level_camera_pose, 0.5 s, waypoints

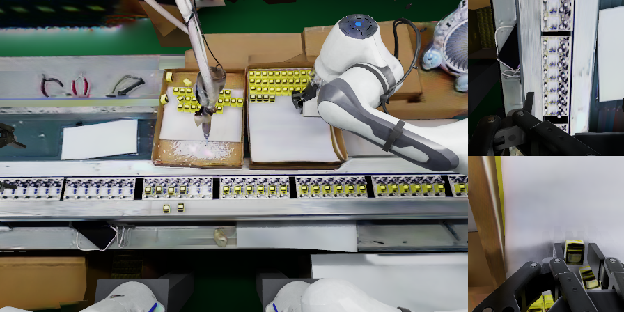R 226 735 375, 0 100 0, -100 0 2, 31. L -486 561 147, 0 100 0, 0 0 100, 88. Camera 762, 0 96 29, 100 1 0
R557684344500600500400500502031 L378640287500600500500500600088

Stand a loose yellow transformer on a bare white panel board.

R557684344500600500400500502000
